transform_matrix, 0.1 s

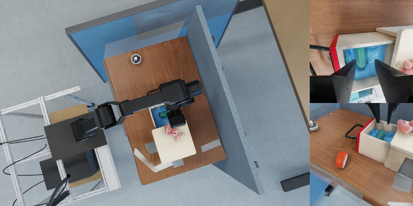R 387 -42 104, -10 -24 -97, -5 -97 24, 31. Camera 300 -86 1290, 3 8 -100, 95 -33 0
matrix: 0.994 -0.054 -0.097 0.387 -0.076 -0.969 -0.237 -0.042 -0.081 0.243 -0.967 0.104; gripper: 0.031

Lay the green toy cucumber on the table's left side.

matrix: 0.991 -0.047 -0.127 0.384 -0.076 -0.969 -0.234 -0.042 -0.112 0.242 -0.964 0.093; gripper: 0.032
